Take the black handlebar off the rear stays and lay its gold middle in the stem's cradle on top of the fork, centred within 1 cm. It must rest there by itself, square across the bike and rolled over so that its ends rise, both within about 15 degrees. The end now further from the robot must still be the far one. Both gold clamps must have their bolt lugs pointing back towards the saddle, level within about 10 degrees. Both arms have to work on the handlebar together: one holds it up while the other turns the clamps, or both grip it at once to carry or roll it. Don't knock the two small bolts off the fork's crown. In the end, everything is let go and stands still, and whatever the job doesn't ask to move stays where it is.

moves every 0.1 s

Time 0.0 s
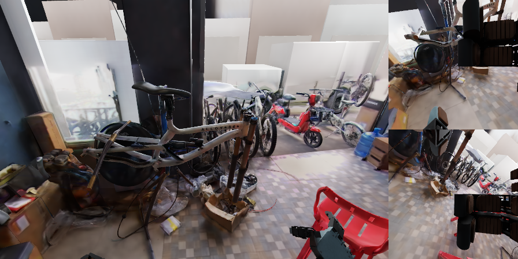C524 R611658358474569568404488476145e604628261 L407678331465547581593509534147e392632249 E500524

R502500500e500500501 B500500498
R506500502499502503500e502499502 L500498502
R511501504498505506500e503498504 L500498502
R516501505498506509500e504498506 L500498502
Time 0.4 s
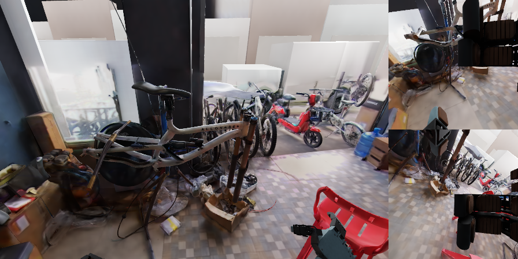C524 R613659359474569568403484480145e604627262 L407679331465547581593509534147e392632249 E500524

R519501506498507511500e507497507
R520501507497508513500e507496510
R519501508496509516500e508495511
R517502509497508519500e509494512
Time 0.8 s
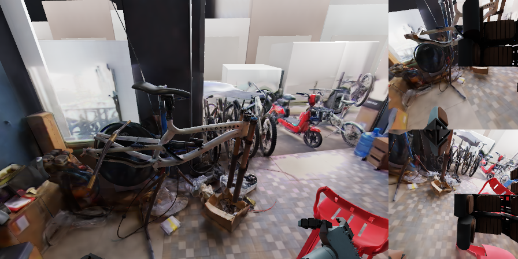C524 R622660362467567566408461495145e608625267 L407679331465547581593509534147e392632249 E500524

R512501510497507521500e511493512
R506498512496505522500e511492514
R498493515497503525500e512491514
R491488517499501526500e513490514
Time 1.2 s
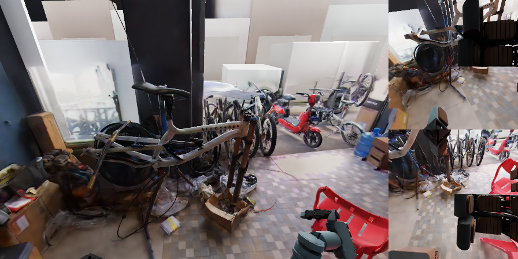C524 R623660367449558564428431505144e613622273 L407679331465547581593509534147e392632249 E500524

R483482519500497527500e513490514
R476473521502494527500e513489513
R469463521504492527500e513488514
R463455519505488527500e513488513
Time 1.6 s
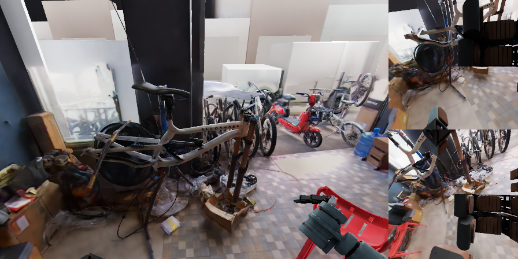C524 R610648375423531556461408498144e618617279 L407679331465547581593509534147e392632249 E500524

R460444516507485525500e513487513
R458434512509484523500e513486513
R458426506511482521500e512487511
R460421498513480519500e512487510
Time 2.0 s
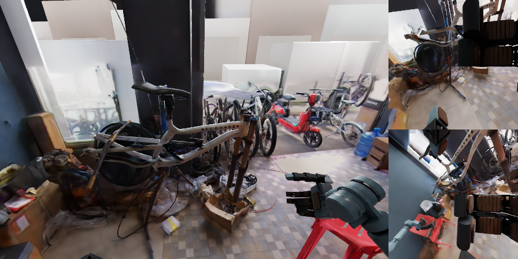C524 R591619378406496533498402480144e624611284 L407679331465547581593509534147e392632249 E500524

R463419490514480517500e512488508
R467421481515480514500e511488508
R470423475516480511500e510489506
R473429469515481509500e509489506
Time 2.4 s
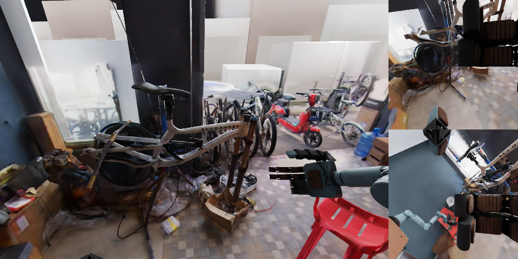C524 R577590370403475502523409466144e628607287 L407679331465547581593509534147e392632249 E500524

R477436465515482508500e508490505
R482444465515484506500e507492504
R485454466513487504500e507492503
R489463468511489503500e506493503
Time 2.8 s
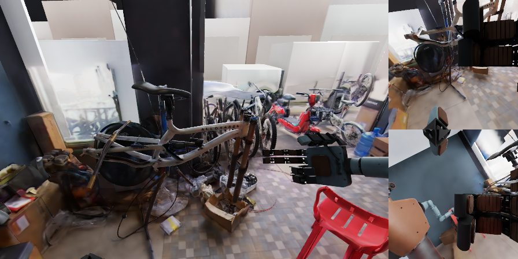C524 R567564352410470469542421455144e631603289 L407679331465547581593509534147e392632249 E500524

R492472473509491502500e504495502
R495480481507494501500e503496502
R498488490504497501500e502497501
R500494497e501499501
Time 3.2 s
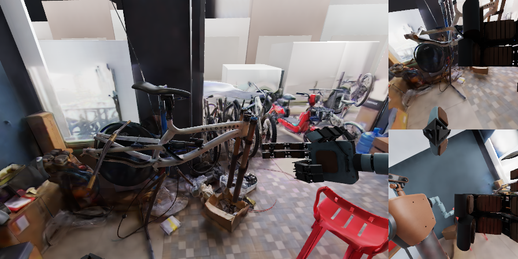C524 R565558346413472459546425452144e632601289 L407679331465547581593509534147e392632249 E500524

R500497499
R500498499
R501498500
R501498500
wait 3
L501500501501501501500e500500501
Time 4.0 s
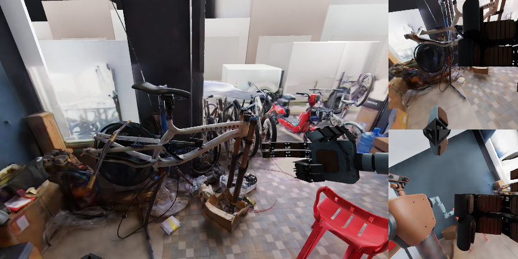C524 R566557345413472459547426452144e632601290 L407678331466546582594510534147e391632249 E500524

L503499503502504503500e499499503
L506498505504508506500e497498507
L508496508507513510500e497497509
L510495510509517512500e496496513
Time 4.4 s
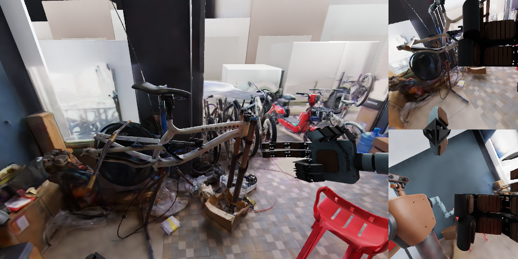C524 R566557345413472459547426452144e632601290 L410677334474536590596518521147e390631252 E500524

L511493511511520514500e495495515
L511492511513523517500e494494516
L511492512514526519500e493493518
L509491512514529521500e493491521
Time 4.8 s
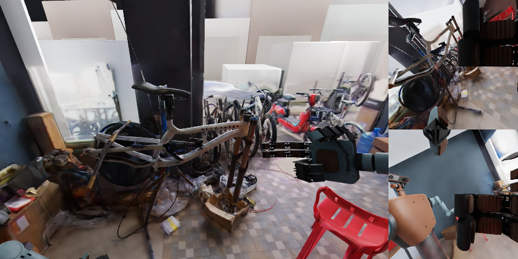C524 R566557345413472459547426452144e632601290 L415674338504514599590543490147e388629259 E500524

L505490512514531523500e492489522
L501490511515532524500e490488522
L495490510514534525500e490487521
L490488510512534527500e489484523
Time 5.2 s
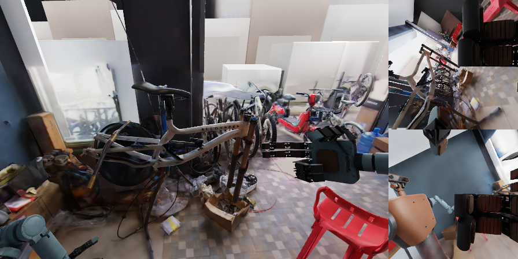C524 R566557345413472459547426452144e632601290 L415670343552504585554576463147e384623269 E500524

L483486511511534529500e488483522
L476484510510533529500e488482521
L470481511508531530500e488481520
L464478512506530532500e488479520
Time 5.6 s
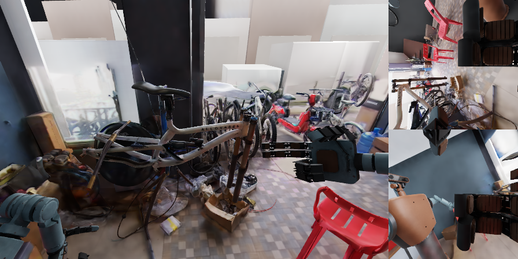C524 R566557345413472459547426452144e632601290 L404663346581527551493592461147e378615278 E500524

L460472512504527533500e487478519
L456468511502523533500e487477516
L455463511501521532500e487477514
L454460510500517531500e488478512
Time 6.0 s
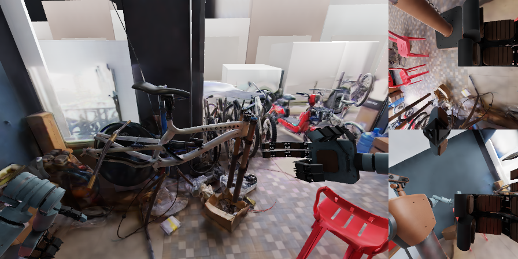C524 R566557345413472459547426452144e632601290 L384649350571566522438575475147e373605284 E500524

L456457508499514530500e488479510
L458454506499511528500e488479508
L462454502499508526500e489480507
L465455501499505524500e490482505
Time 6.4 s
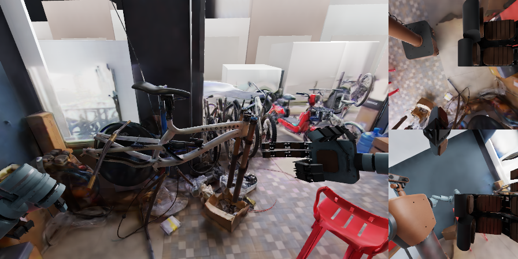C524 R566557345413472459547426452144e632601290 L366629352540591510410541485147e368597288 E500524

L470458500499504521500e491483505
L475462498499502518500e492485503
L481467497499501515500e494487503
L486473497499501512500e495490502
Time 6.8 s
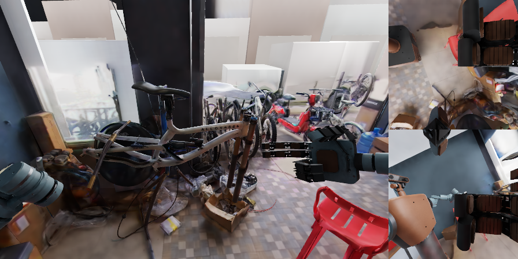C524 R566557345413472459547426452144e632601289 L356614350516599506402516487147e365591289 E500524

L489481497500500508500e497493501
L494490498500500504500e498496500
L498496500e500499501
hold
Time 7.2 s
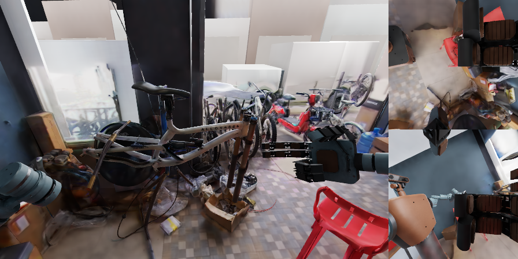C524 R566557345413472459547426452144e632601289 L354610350510599506401511487147e364589289 E500524

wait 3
B505500500
B510500500
B515499500
B518499500
